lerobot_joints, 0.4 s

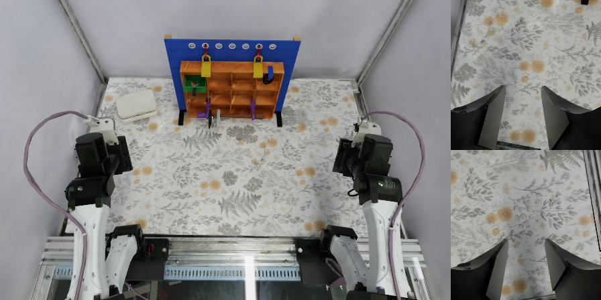R joints -8 43 48 -46 1 0, 228 -343 207, 75 -13 -65, -17 -99 1, 46. L joints 7 42 50 -45 0 0, 228 343 229, 80 13 -59, 15 -99 -2, 46. Camera -176 25 981, 50 0 -87, 0 -100 0
{"right_j1.pos": -8.4, "right_j2.pos": 43.5, "right_j3.pos": 48.4, "right_j4.pos": -45.9, "right_j5.pos": 1.4, "right_j6.pos": -0.1, "right_grip.pos": 50, "left_j1.pos": 7.0, "left_j2.pos": 41.7, "left_j3.pos": 50.4, "left_j4.pos": -45.3, "left_j5.pos": -0.3, "left_j6.pos": 0.3, "left_grip.pos": 50}

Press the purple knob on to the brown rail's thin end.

{"done": true}
